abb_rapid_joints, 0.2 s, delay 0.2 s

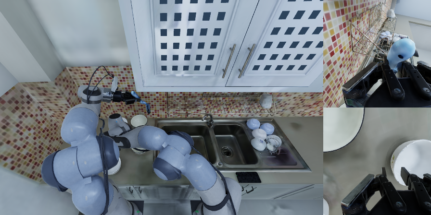R joints 55 41 0 -83 17 123 -25, 376 367 103, -21 15 -97, -91 33 25, 38. L joints -51 1 71 -110 -68 89 -78, 571 179 460, 17 -92 -35, -96 -24 16, 24. Camera -103 11 1077, 69 1 -72, 0 -100 -2
T_ROB_R: MoveAbsJ [54.8,40.7,0.1,-82.9,17.5,123.1,-24.8], vmax, fine, tool0;
T_ROB_R: g_MoveTo 37.7;
T_ROB_L: MoveAbsJ [-51.4,1.0,70.9,-110.2,-68.3,89.2,-77.8], vmax, fine, tool0;
T_ROB_L: g_MoveTo 24.0;

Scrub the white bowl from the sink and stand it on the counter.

T_ROB_R: MoveAbsJ [45.8,23.2,5.1,-110.2,33.0,136.5,-38.9], vmax, fine, tool0;
T_ROB_R: g_MoveTo 37.8;
T_ROB_L: MoveAbsJ [-43.5,9.7,71.4,-110.7,-82.6,77.8,-63.3], vmax, fine, tool0;
T_ROB_L: g_MoveTo 0.0;
